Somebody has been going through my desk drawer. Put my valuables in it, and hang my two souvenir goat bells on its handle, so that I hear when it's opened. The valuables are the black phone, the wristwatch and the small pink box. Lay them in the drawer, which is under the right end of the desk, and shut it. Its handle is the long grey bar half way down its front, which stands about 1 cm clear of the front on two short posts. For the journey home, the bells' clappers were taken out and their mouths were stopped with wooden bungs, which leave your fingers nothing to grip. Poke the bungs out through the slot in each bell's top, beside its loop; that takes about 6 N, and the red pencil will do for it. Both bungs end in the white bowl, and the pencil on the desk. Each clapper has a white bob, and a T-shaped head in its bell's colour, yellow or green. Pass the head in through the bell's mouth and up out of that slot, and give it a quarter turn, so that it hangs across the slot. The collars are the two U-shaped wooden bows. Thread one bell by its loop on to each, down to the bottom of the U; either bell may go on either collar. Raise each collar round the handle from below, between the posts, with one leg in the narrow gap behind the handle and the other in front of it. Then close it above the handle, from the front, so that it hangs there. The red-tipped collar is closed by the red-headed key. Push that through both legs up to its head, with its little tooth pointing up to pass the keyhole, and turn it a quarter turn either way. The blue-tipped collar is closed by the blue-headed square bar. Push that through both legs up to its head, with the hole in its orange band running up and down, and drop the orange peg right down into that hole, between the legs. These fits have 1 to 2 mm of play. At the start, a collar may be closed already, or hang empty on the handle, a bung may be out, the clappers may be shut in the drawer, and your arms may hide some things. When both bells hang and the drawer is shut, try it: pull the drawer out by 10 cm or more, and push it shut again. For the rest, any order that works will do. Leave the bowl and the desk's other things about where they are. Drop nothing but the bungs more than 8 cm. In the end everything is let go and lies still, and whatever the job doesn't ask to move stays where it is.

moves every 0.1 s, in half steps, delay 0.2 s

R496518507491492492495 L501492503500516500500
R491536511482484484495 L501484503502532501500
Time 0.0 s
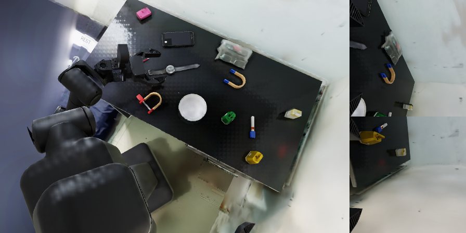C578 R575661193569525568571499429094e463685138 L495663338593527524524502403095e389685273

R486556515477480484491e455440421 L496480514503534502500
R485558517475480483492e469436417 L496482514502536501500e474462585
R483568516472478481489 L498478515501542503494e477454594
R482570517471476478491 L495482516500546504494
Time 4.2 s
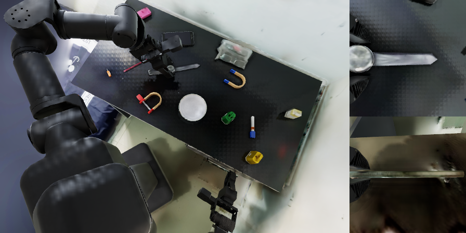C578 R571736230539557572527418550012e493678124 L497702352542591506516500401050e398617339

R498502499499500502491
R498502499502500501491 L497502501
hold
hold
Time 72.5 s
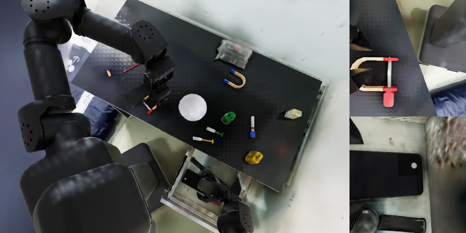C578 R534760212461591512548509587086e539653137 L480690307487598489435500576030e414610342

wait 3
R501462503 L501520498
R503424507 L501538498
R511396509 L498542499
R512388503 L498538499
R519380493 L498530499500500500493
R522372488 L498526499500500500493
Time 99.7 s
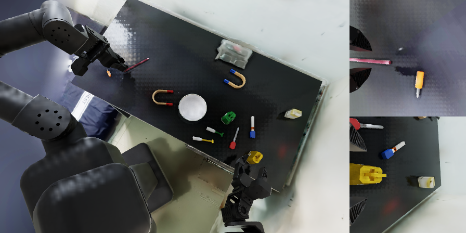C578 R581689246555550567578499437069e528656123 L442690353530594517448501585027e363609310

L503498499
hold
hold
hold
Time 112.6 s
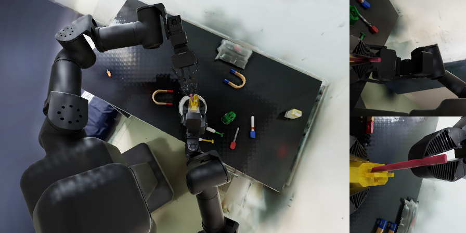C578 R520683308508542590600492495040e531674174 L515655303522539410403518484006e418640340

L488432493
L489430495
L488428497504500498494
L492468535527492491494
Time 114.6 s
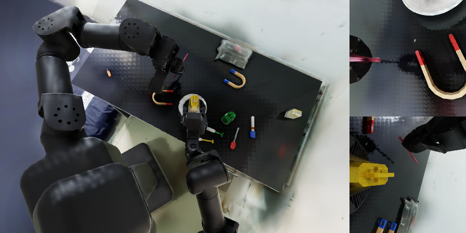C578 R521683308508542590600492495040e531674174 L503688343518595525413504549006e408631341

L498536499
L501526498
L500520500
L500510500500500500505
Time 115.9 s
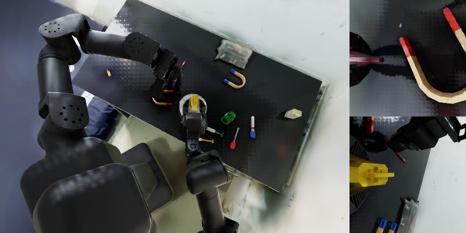C578 R521683308508542590600492495040e531674174 L502700344518594528414501551013e408634340

hold
L500500500500500500512
L500500500500500500512
L500500500500500500509
hold
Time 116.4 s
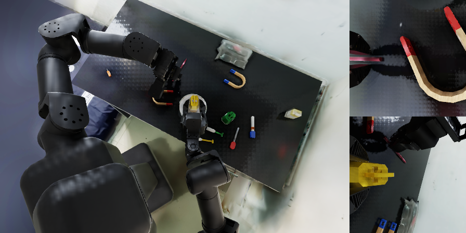C578 R521683308508542590600492495040e531674174 L502700344518594528414501551019e408634340

hold
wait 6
R524466477504496512490 L498468496
R547432454509490524490 L495434490
R568408443515492526490 L494424482494492491500
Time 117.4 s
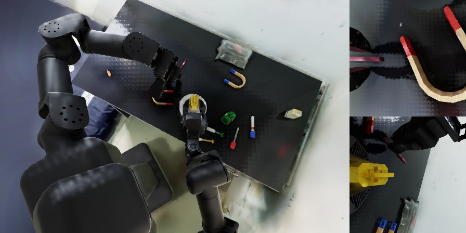C578 R521683307506542590600494496040e531673173 L501699344517594528414501551024e407633340

R563406443515490526490 L491434473486484484500
R562412442512490526490 L483450463476472478500
R565412444512492526490e512478458 L478460456468466471500
R567412445512492526490e509480466 L473466453467464473500
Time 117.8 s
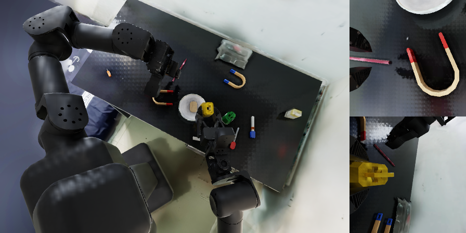C578 R531667295490535593599514505040e537667160 L499686339522595521410512542024e401625339

R566416442511492528490 L473468453466462475500
R569416441511492528490 L482468449464462478500
R566416442512492526490 L491466450465462481500
R566416442512492526490 L505464447463462484505
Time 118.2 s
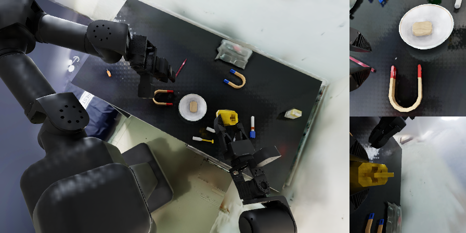C578 R543649283476524594593534515040e540661152 L495679329539592505408538509024e387608333

R563416443511490528490 L511464444461464488505
R541450467507496516490 L522460441459464491505e502504501
R517484492 L529460441456464494500e513514513
Re498508508 L539458440455466496500
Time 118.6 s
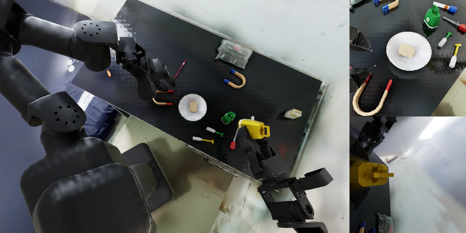C578 R555633272466511593584549525040e543655148 L497672317549587490415544470028e382604329

L545458438454466498500
L547464439461468499500
L543472445465470500500
L538484450473474502500
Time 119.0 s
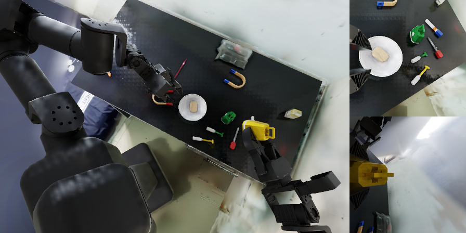C578 R556632271466510594583550524040e543655149 L504665304554581476429528435030e390611334

L533494457481476505500
L529500457485480505500
L527504460487482506500
L523514462489482510500
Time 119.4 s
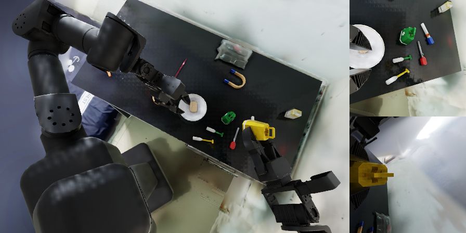C578 R556632271466510594583550525040e543655149 L511664293557577472444512418030e406622341

L519522465493484512500
L516532463496484514505
L516540458498482518505
L517554454501482522505
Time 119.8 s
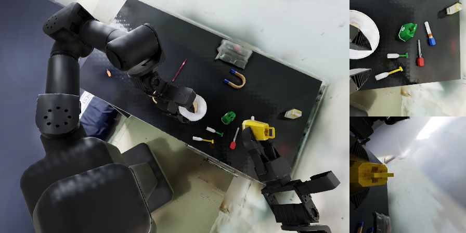C578 R556632271466510594583550525040e543655149 L515668286555580476455504411031e422628343

L518562452504480524500
L517582442508476533500
L518598432509472539500
L508564456504486524500
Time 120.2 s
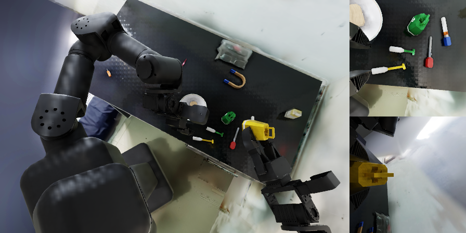C578 R556632271466510594583550525040e543655149 L519679277545588486470500405036e438632341

L499520486500498507500
hold
hold
hold
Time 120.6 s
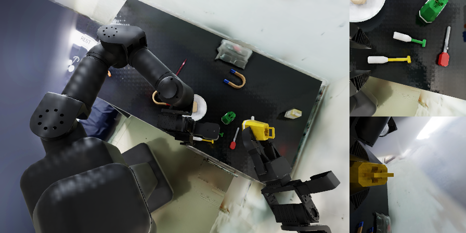C578 R556632271466510594583550525040e543655149 L520689270533594492478500402036e452635336

hold
L503518499
L504534498
L499528494
L500524496e502494501
L504524498e502490501
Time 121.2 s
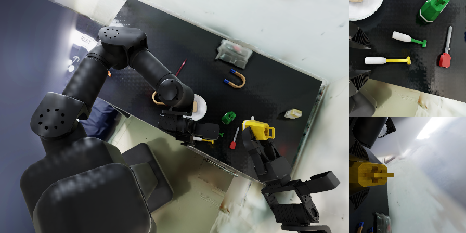C578 R556632271466510594583550525040e543655149 L521693270534594493479500402036e452636336

L501522503
L502518501500498500495
L501516498500498500495
L501516498
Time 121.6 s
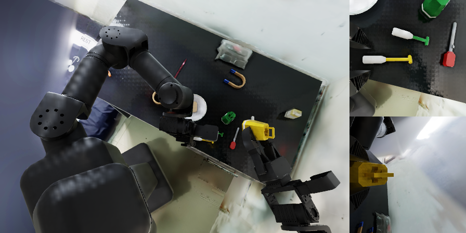C578 R556632271466510594583550525040e543655149 L521697269534594493479500402035e452636336

L501512498
L501512498500500500495e504492500
L501512498500500500495e504492500
L502508501
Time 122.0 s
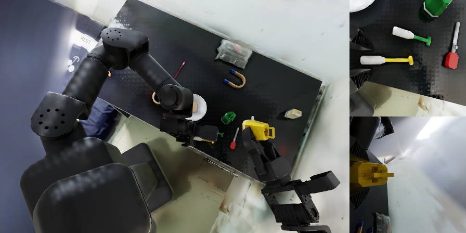C578 R556632271466510594583550525040e543655149 L522700269534594493480500402031e452637336

L501504498500500500490
L501502498500500500491
L500502500500500500493
hold
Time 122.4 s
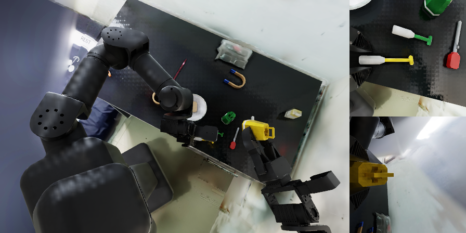C578 R556632271466510594583550525040e543655149 L522701269534594493480500402023e452636336

hold
hold
hold
L500500500500500500481
L500500500500500500481
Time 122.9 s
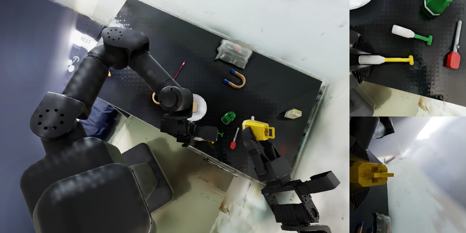C578 R556632271466510594583550525040e543655149 L522701269534594493480500402018e452636336

L500500500500500500486
L500500500500500500486
L500500500500500500486
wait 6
R498526503493504515490 L500474500
R496550507487508529490 L500446500
R498564508483510536490 L508432502493504493490
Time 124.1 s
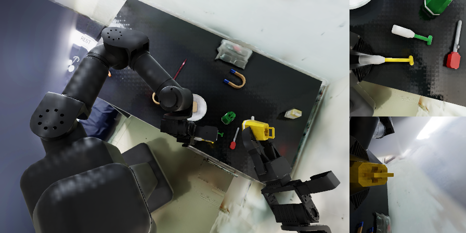C578 R555632271466510594582551524040e543656149 L521701269533594493480500402014e452636336

R498562508483510536490 L511434505485508486490
R498538503490506520490 L514442511476510478490
R500514500497502505490 L516450512469512474490
L511460516469510474490
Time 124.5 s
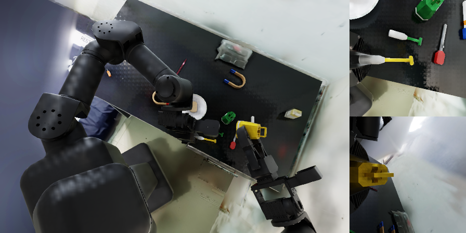C578 R554643273470513594570571513040e540660150 L523689269538591483476492403014e447632339

L511462513469510474490
L510462511470510477490
L511464513470510477490
L512462515468510476490
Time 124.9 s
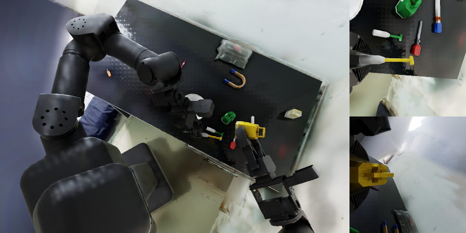C578 R554644273470514594569571512040e540660149 L526680272552575459464476410014e429632342

L512464515466512475490
L515460514466512475490
L517460515465510476490
L525464508479506485490
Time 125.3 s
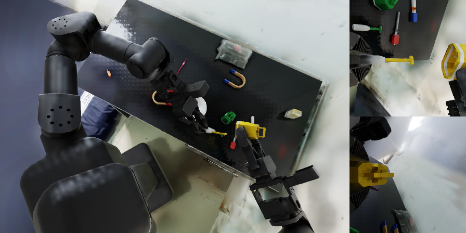C578 R554644273470513594569571512040e540660149 L529670274559548436448461424014e416632342

L529474502491502495490
L518478494e517518499
L507490500e504512498
hold
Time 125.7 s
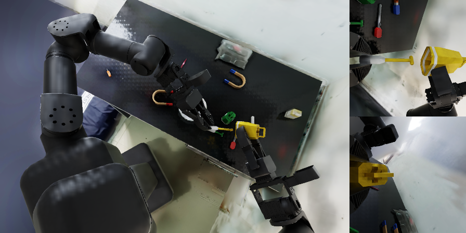C578 R554644273470513594569571512040e540660149 L533665275560537429443458429014e416634341

hold
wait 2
L506490499500502500490
L512482500500506500490
L520474498
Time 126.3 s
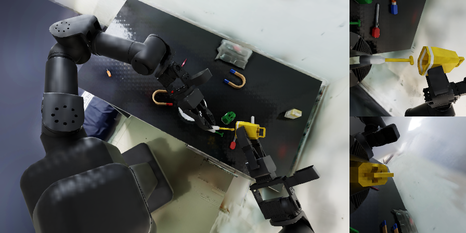C578 R554644273470513595569571512040e540660149 L534664275560537429443458430014e417635341

L525472497
L526472492
L528472493
L528472493
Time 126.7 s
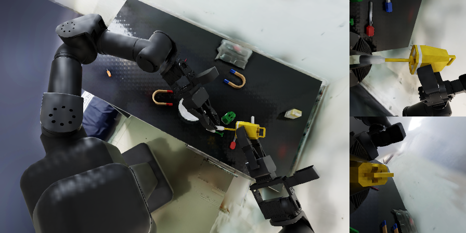C578 R554644273470513595569571512040e540660149 L538660274558537428441457431014e422636341

L526472495
L525474494
L526474492
L517482496
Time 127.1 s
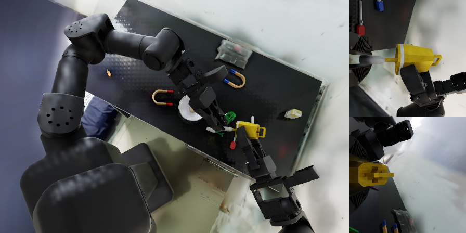C578 R554644273470513595569571512040e540660149 L543656273558537428441457431014e428636341

L504490500
hold
hold
hold
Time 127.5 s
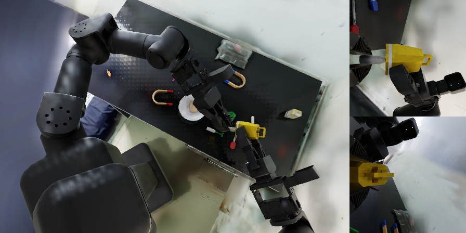C578 R554644273470513595569571512040e540660149 L546653272558537428441458431014e432636341

L503494499
L506492499
L510490499
L510490499
L510490499
L510490499
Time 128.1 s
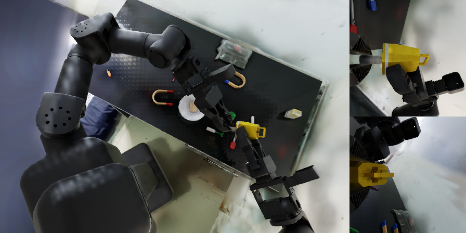C578 R554644273470513595569571512040e540660149 L547652272558537428441458431014e433636341

L508494498
L508494498
L508492498
L507492497
